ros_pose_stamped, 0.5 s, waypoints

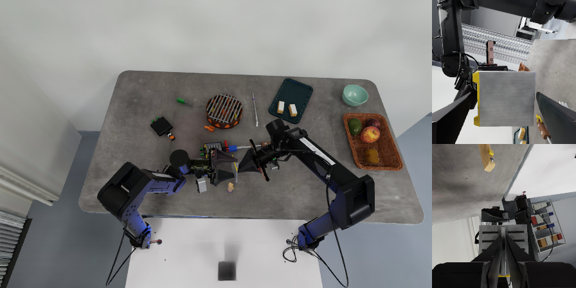R 214 -46 196, -28 82 -49, -95 -19 23, 5. L 214 -26 206, -4 -100 6, -23 -5 -97, 82. Camera -126 47 979, 49 -1 -87, 1 -100 2
right_pose: {position: {x: 0.2140, y: -0.0458, z: 0.1965}, orientation: {x: -0.629, y: 0.593, z: 0.444, w: 0.235}}
right_gripper: {position: 0.0048}
left_pose: {position: {x: 0.2143, y: -0.0261, z: 0.2056}, orientation: {x: 0.065, y: -0.682, z: 0.722, w: 0.097}}
left_gripper: {position: 0.0823}

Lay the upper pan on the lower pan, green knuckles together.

right_pose: {position: {x: 0.2141, y: -0.0458, z: 0.1976}, orientation: {x: -0.628, y: 0.591, z: 0.448, w: 0.236}}
right_gripper: {position: 0.0000}
left_pose: {position: {x: 0.2145, y: -0.0142, z: 0.2046}, orientation: {x: 0.065, y: -0.682, z: 0.721, w: 0.099}}
left_gripper: {position: 0.0836}
